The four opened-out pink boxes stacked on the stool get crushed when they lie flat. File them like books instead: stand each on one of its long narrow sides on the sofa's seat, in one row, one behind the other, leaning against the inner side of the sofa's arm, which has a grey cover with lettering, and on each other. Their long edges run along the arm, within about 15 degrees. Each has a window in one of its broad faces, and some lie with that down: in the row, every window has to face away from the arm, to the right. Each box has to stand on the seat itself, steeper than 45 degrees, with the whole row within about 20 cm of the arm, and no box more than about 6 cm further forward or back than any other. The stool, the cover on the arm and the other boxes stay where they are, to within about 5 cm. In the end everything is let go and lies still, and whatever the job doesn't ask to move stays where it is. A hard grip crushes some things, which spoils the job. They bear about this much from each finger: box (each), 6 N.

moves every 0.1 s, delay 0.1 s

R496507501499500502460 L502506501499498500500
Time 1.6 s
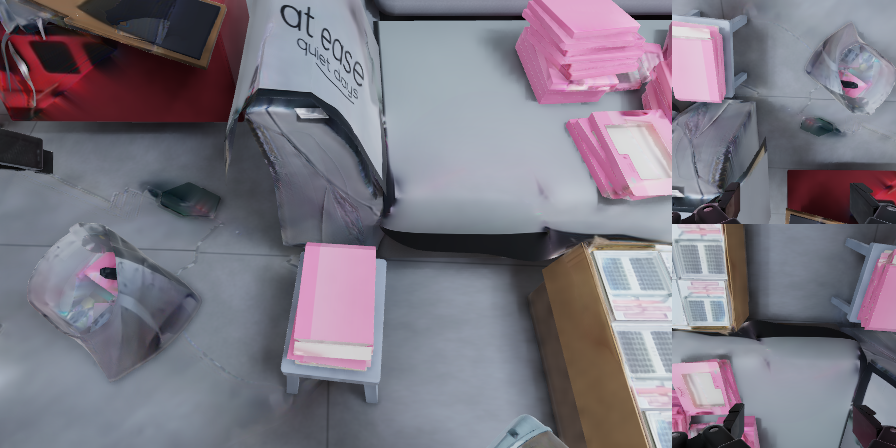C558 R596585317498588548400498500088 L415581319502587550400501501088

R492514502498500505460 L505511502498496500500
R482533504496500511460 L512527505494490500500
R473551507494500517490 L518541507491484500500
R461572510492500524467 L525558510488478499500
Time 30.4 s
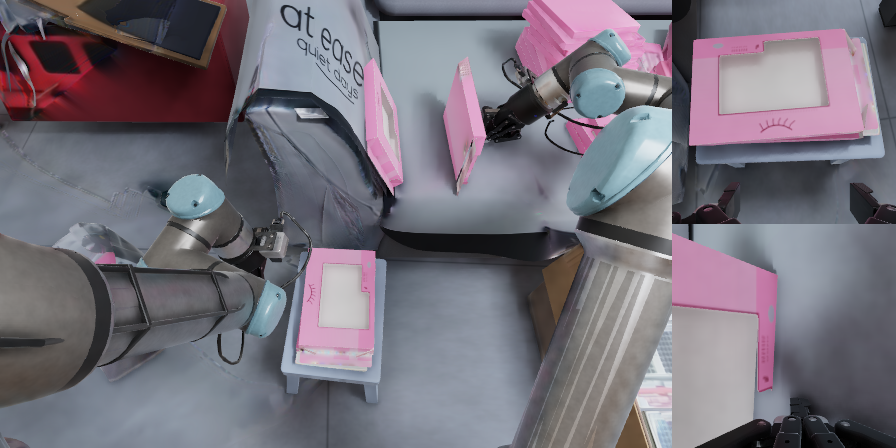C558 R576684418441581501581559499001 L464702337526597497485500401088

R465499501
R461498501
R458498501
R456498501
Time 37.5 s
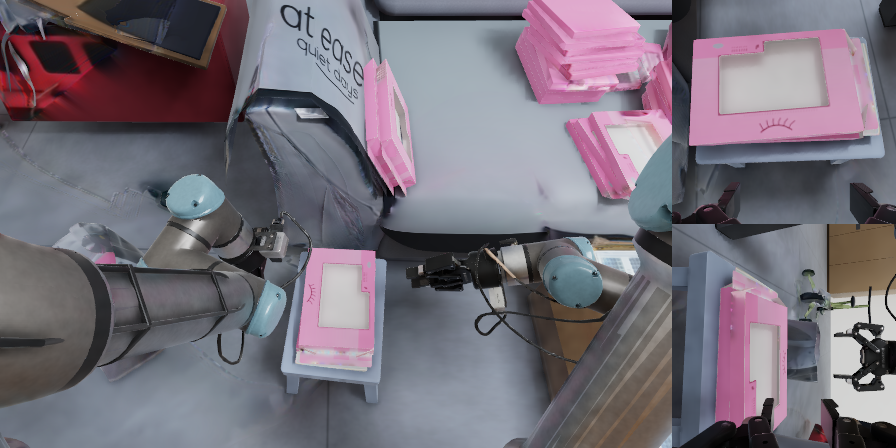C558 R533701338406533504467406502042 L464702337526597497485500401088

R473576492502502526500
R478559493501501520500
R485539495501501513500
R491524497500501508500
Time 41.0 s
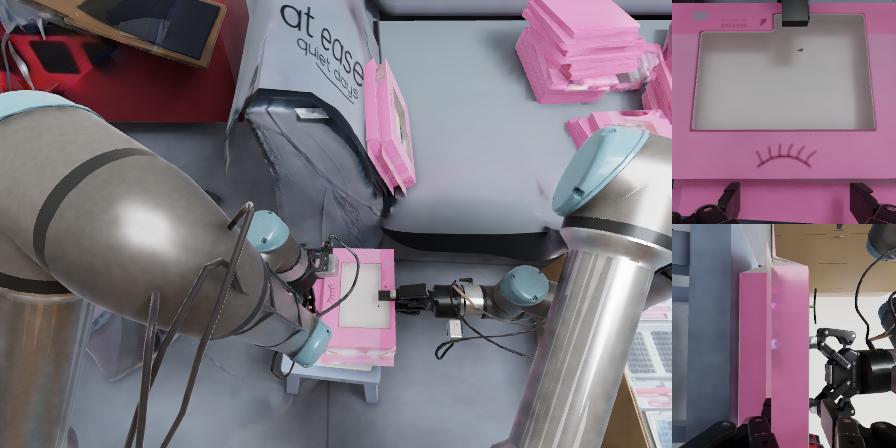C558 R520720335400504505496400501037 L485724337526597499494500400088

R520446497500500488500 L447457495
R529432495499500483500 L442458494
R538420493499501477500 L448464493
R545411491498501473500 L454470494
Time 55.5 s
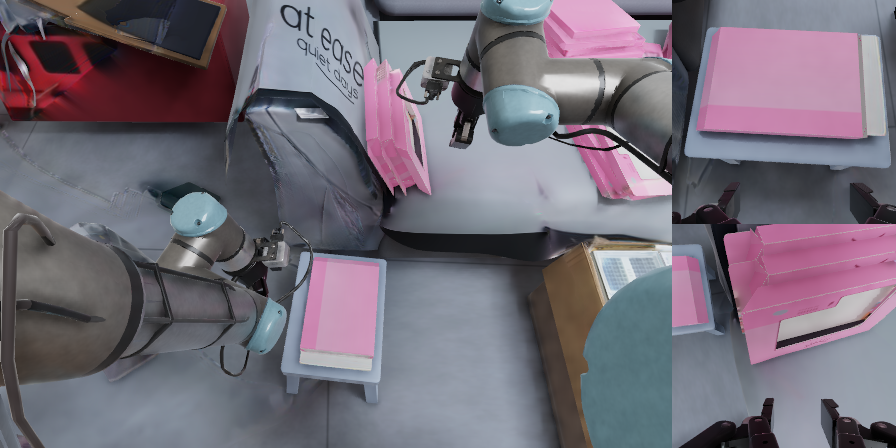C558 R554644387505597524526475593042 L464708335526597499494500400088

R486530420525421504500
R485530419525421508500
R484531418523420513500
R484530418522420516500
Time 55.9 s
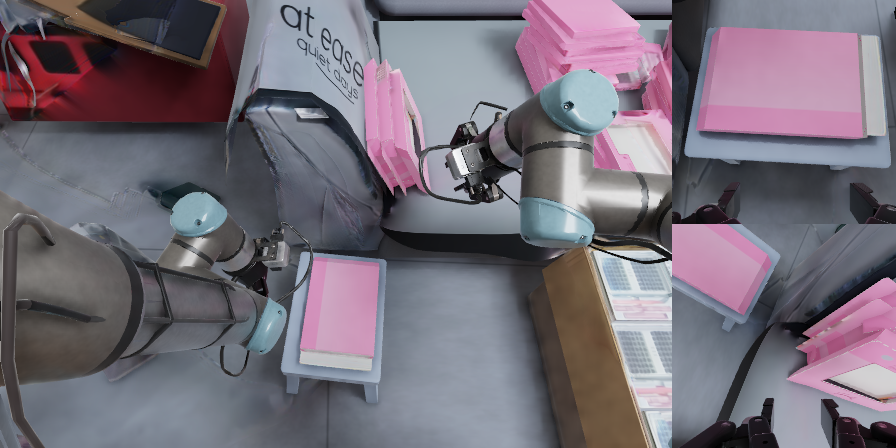C558 R552653367479590539462456581042 L464708335526597499494500400088

R487523434517436514500
R486528434516437518500
R485533434515437522500
R482549441514446525500
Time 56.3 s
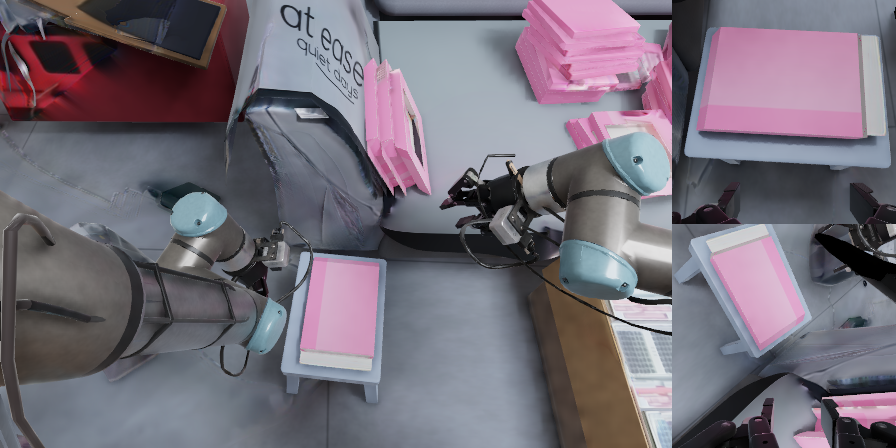C558 R549659351451582530432443546042 L464708335526597499494500400088

R480564447512453528500
R476584458511466531500
R474598469509478533500
R473607478507489533500
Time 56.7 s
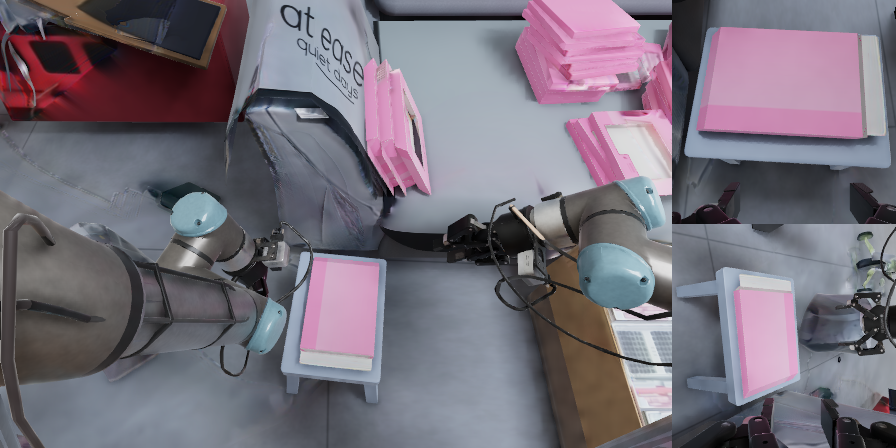C558 R545674339427567512434426513042 L464708335526597499494500400088

R473612484506495533500
R473615488505499532500
R473616489505500531500
R476606491504501528500
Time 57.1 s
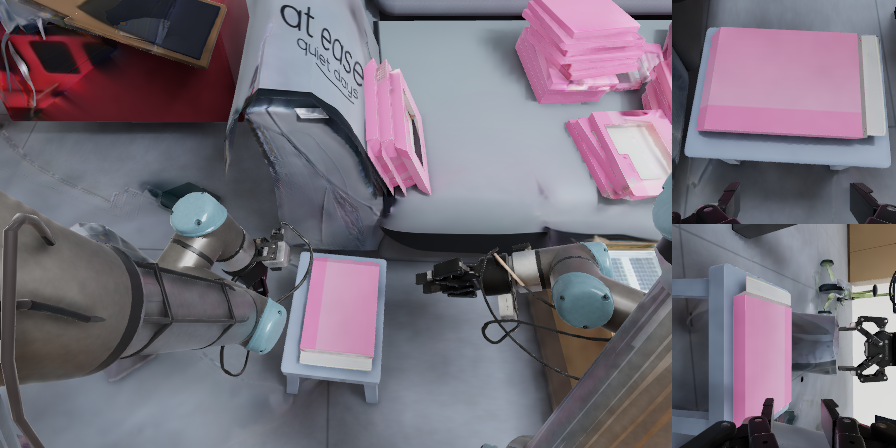C558 R539701334411544509456410505042 L464708335526597499494500400088

R478597492503501525500
R483575493502501519500
R487555495502501514500
R492535497501501509500
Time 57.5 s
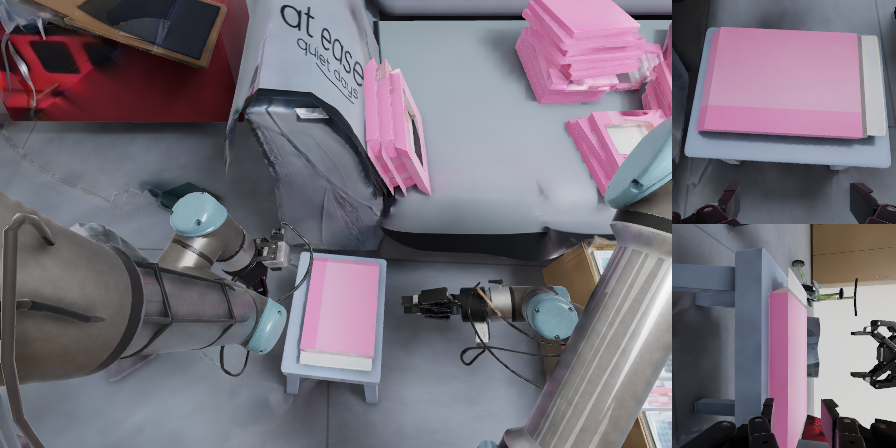C558 R533724332403524510477403503042 L464708335526597499494500400088

R495520499501500505500
R498510500
R499505501
R499502501
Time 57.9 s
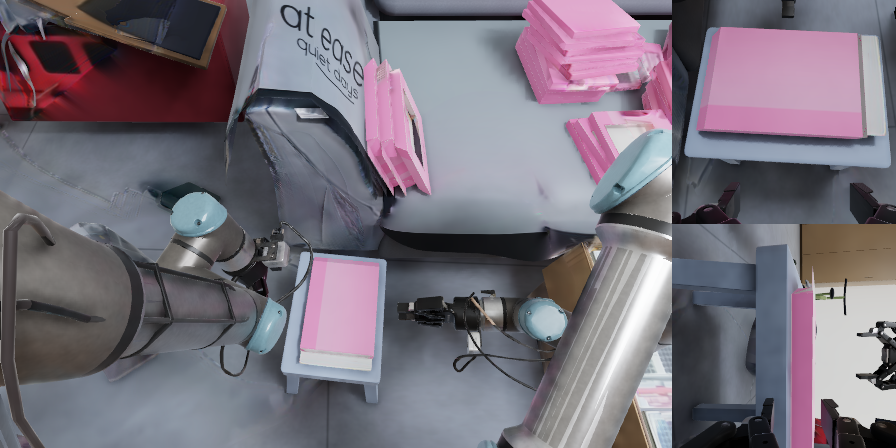C558 R532731332402518510482402502042 L464708335526597499494500400088

hold
hold
hold
hold
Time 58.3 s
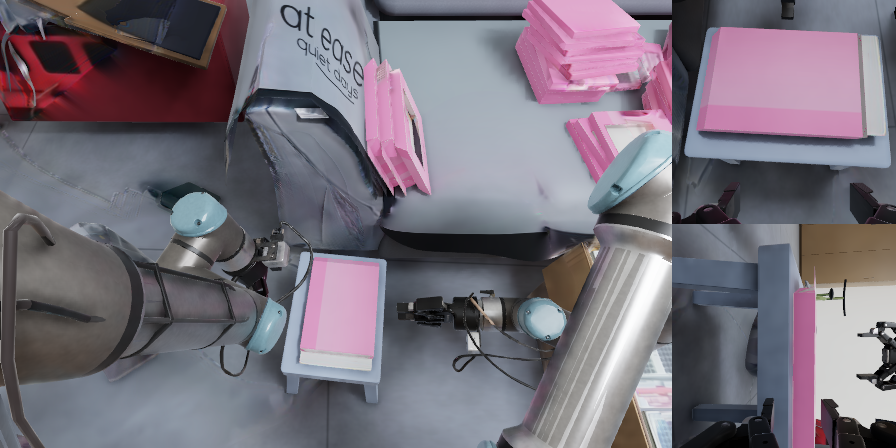C558 R532731332402518510482402502042 L464708335526597499494500400088

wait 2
R499500500 L501505501
R497500500 L503511501
R492500501500500502500 L508526503500501500500
R488501501 L513540505500502500500
R487501501500500503500 L519554507500503500500
R487502501500500503500 L523565508500504500500
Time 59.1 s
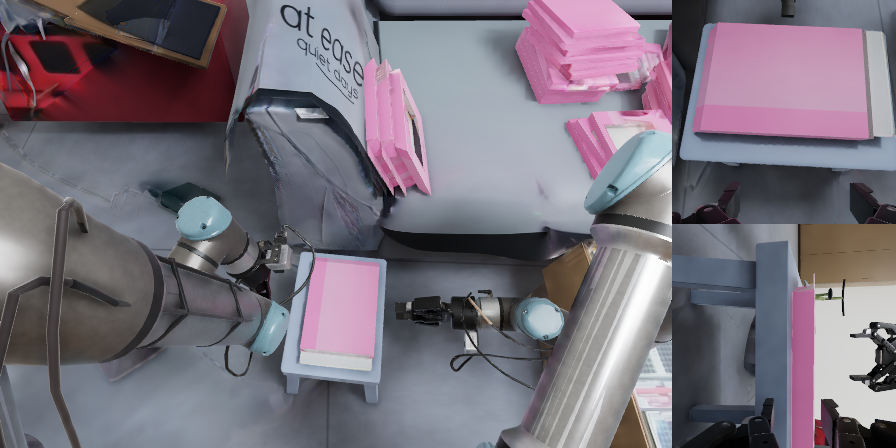C558 R531731332402517510483401502042 L465712335526597498494500400088

R490502501 L528564507500504500500
R493501500 L532559506500504500500
R496501500 L536544502
R498501500 L539531500
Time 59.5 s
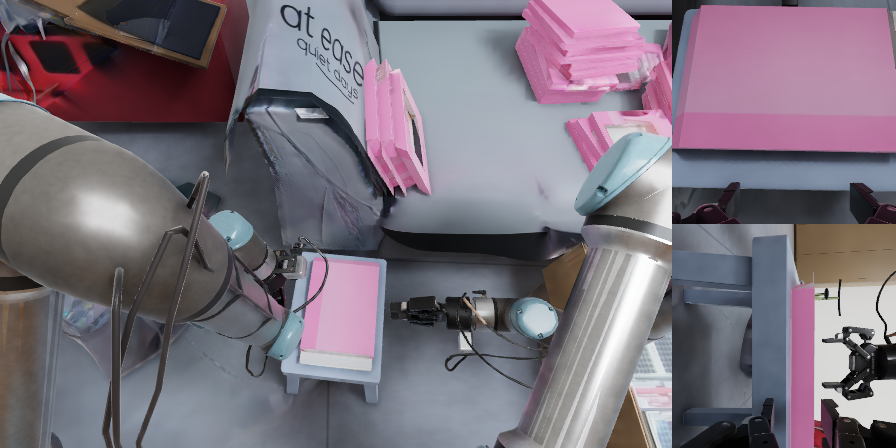C558 R528731332402515510485401502042 L471726337526597498491500400088

L542518498
L544510496
L545505495
L545503495
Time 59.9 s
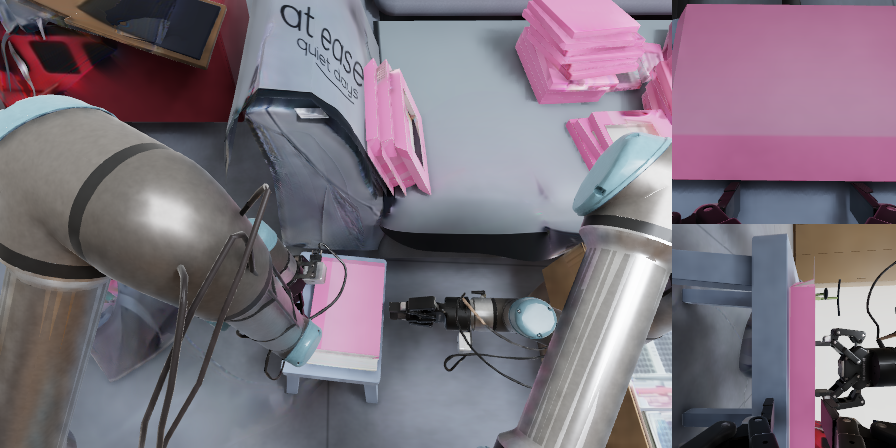C558 R527731332402514510486401502042 L480733337526597497489500401088

R500499500 L542502495
L538502496
R500496500 L529501497
R500492500 L522501497
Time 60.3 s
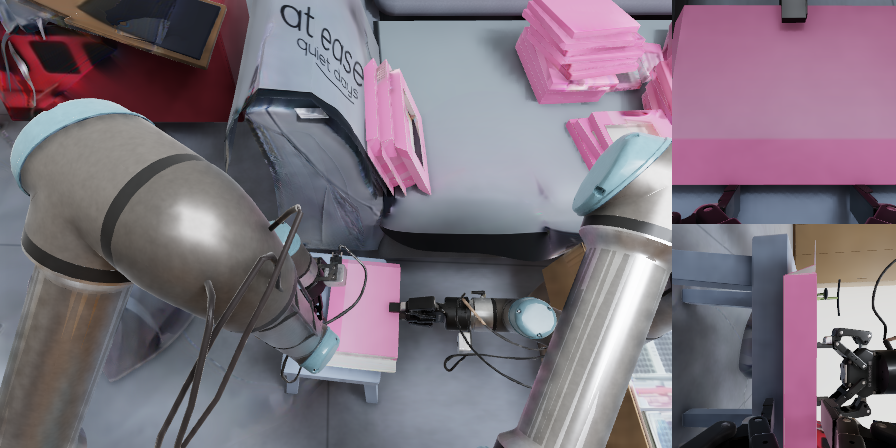C558 R527732332402514510486401502042 L491734336526597497489500401088

R500487500 L512499498
R500482500 L505497499
R500480500 L494489500
R500479500 L485480501
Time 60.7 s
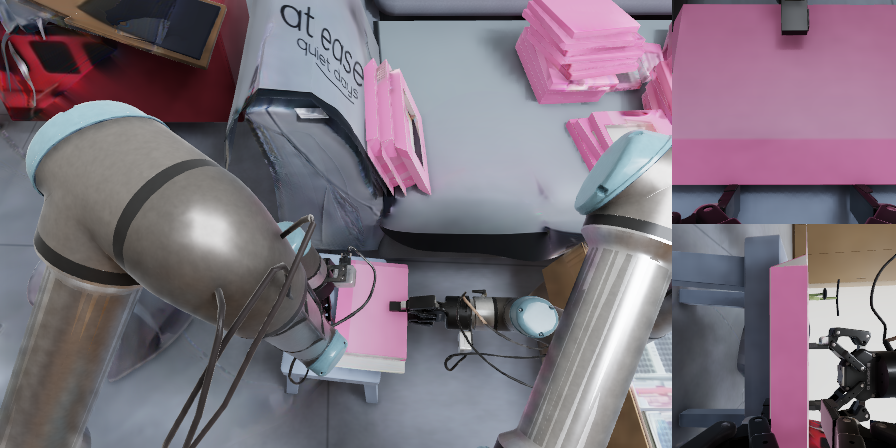C558 R527729332402514510486401502042 L495733335526597497489500401088

R500481500500500500485 L470471502
R500482500500500500485 L457464502
R503479500500500499485 L445462502
R505474500 L436462502
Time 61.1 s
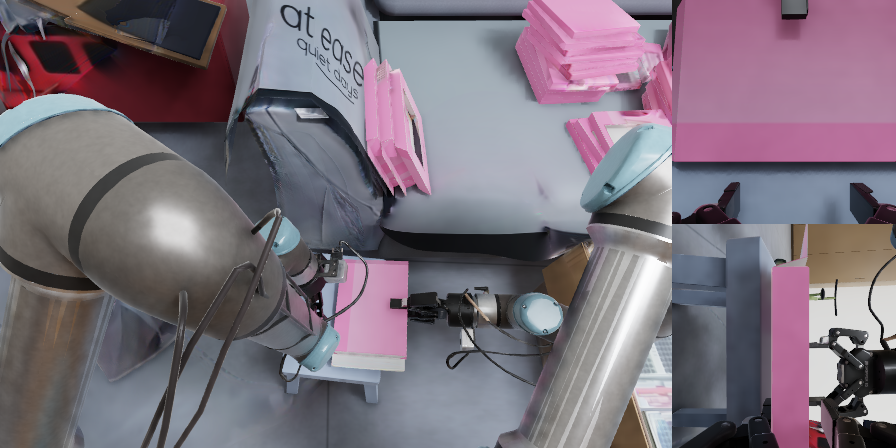C558 R527725332402514510486401502037 L489727336526597497489500401088

R515462500500500496500 L435465501
R525451499499500493500 L435468501
R540438498499500489500 L446474500
R552429497498500485500 L456480500
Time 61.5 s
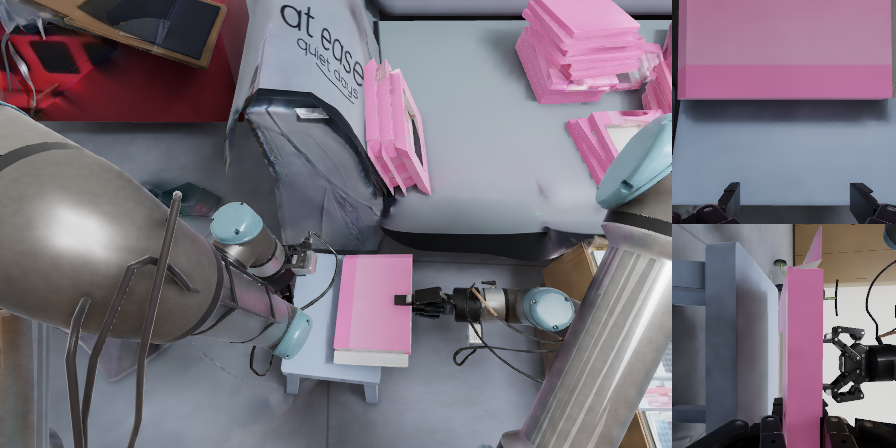C558 R530716332402517510483401502028 L474719337526597497489500401088

R562422496498501483500 L470487500
R568417495498501481500 L482492499
R572415494498501480500 L490496499
R574414493498500479500 L495498499
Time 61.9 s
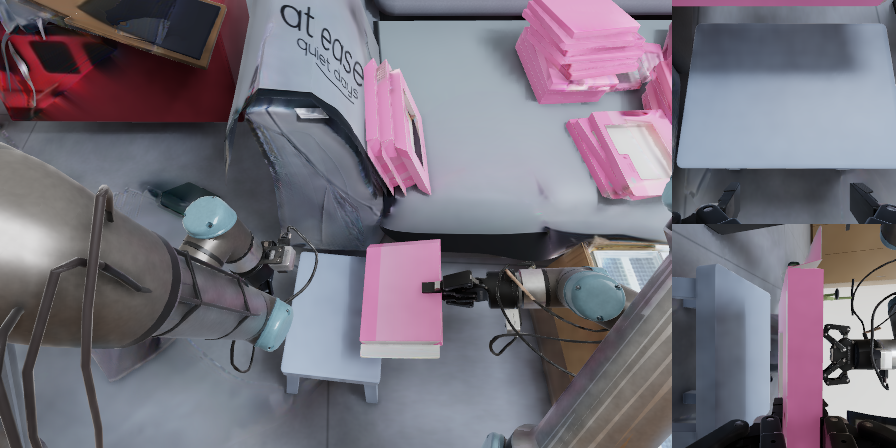C558 R544698332405530510470405503028 L466715337526597497489500401088

R575413493497500479500 L498499500
R575413493497500479500
R573415498497500479500
R570418502498500479500
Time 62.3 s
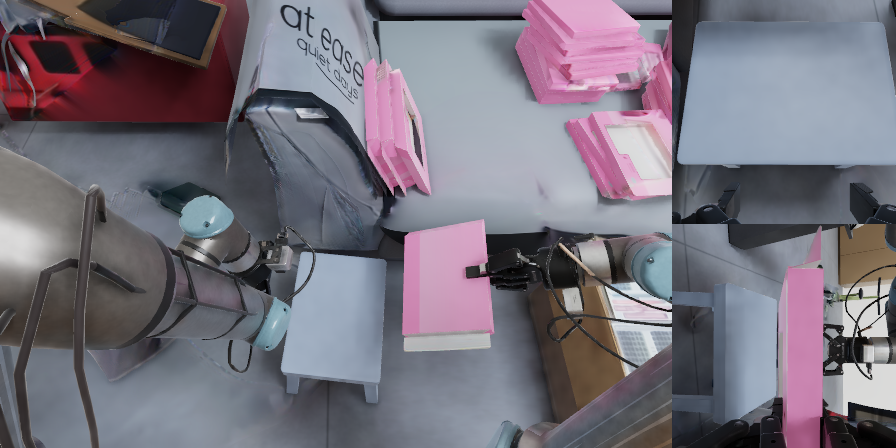C558 R562677331412546509454411505028 L465714336526597497489500401088

R558429519498500481500
R548440535498499483500
R532457560499499486500
R519470580499498489500
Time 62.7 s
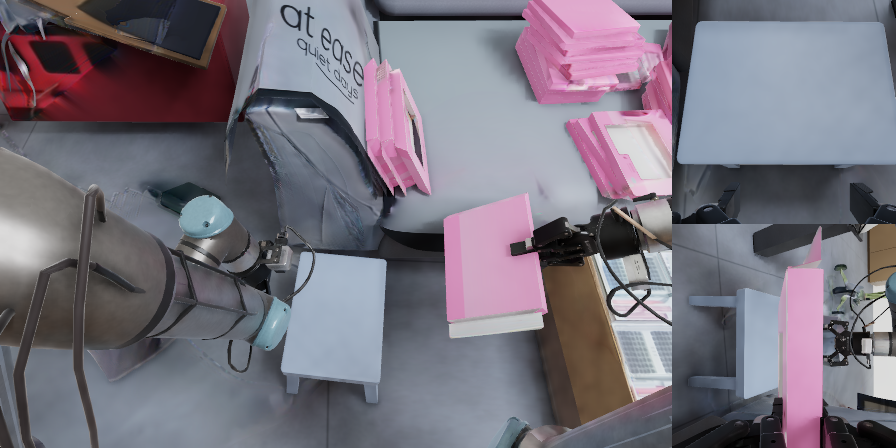C558 R576660335420559508441420506028 L465714336526597497489500401088

R508481596499497491500
R502489606499497492500
R498493612499497492500
R496495615500497492500
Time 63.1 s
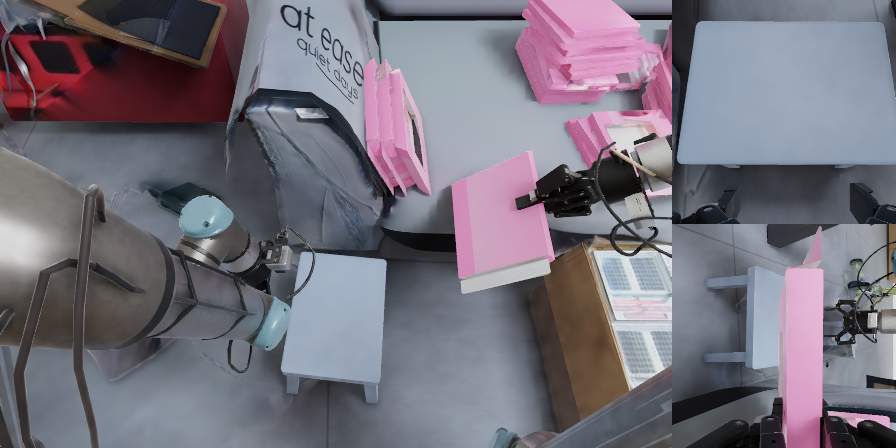C558 R580654356425566505434425505028 L465714336526597497489500401088

R495496616500497493500
R495496616500497493500
R495496614500497493500
R495497612500497493500
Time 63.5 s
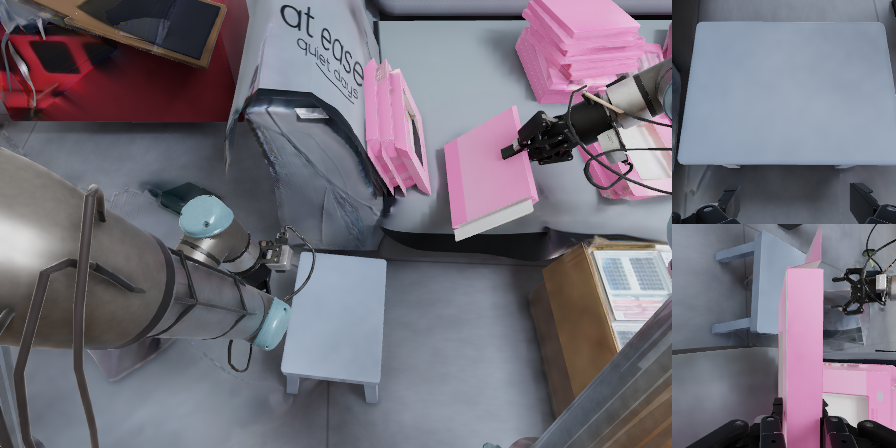C558 R579653384429571503430429504028 L465714337526597497489500401088

R495497600500497493500
R496498587500497494500
R497499564499498496500
R498499544499499497500
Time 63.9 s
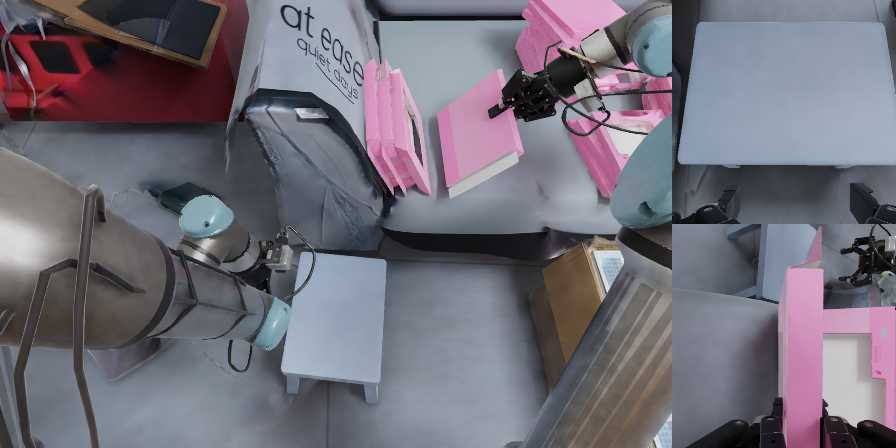C558 R578652409433574502426433502028 L465714337526597497489500401088

R498500526
R499500514
R500500507
R500500503
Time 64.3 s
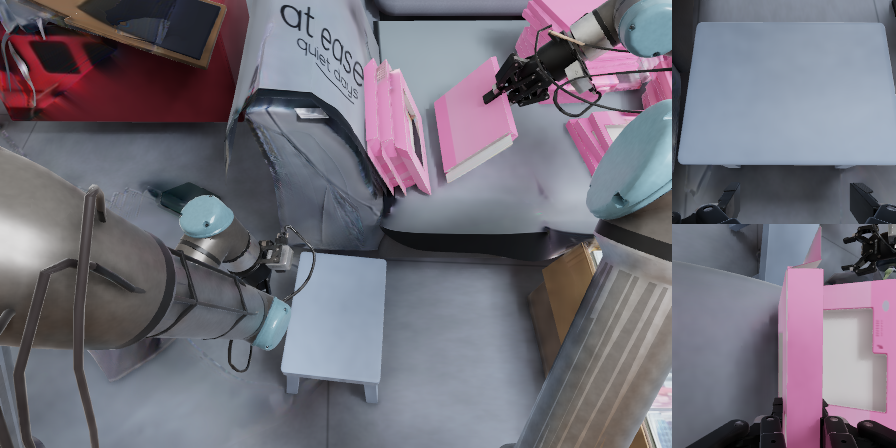C558 R577652417434576501425434501028 L465714337526597497489500401088

hold
hold
hold
hold
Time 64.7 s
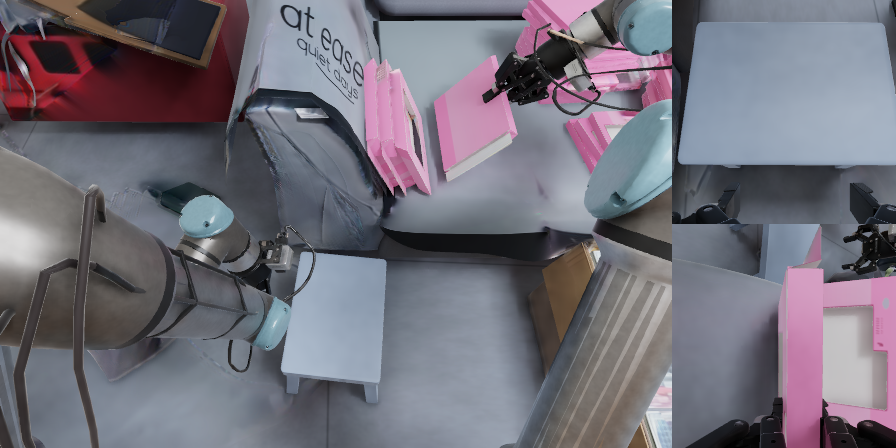C558 R577652418435576501424435502028 L465714337526597497489500401088

hold
R498501500500500499500
R496503500500500498500
R490506500500500494500
R484509500500500491500
R477508500500500485500
R472508501500500481500
